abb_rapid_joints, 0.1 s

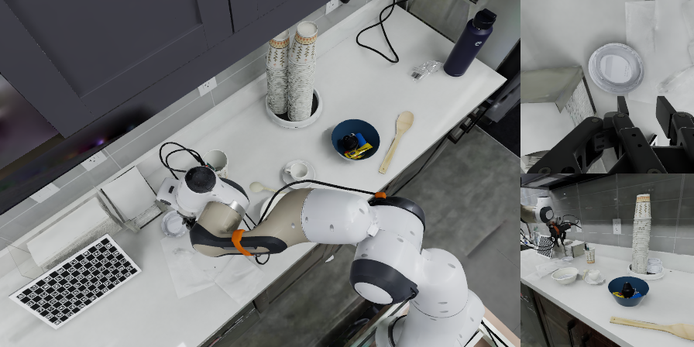R joints 3 26 22 -99 -8 143 -52, 684 300 158, 28 21 -94, -95 21 -24, 32. Camera 202 323 1241, 36 -25 -90, -63 -77 -5
MoveAbsJ [3.0,26.0,22.4,-99.0,-7.5,143.0,-52.3], vmax, fine, tool0;
g_MoveTo 31.8;

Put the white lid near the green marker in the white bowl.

MoveAbsJ [11.0,31.4,17.8,-92.3,-15.5,136.1,-44.3], vmax, fine, tool0;
g_MoveTo 31.3;
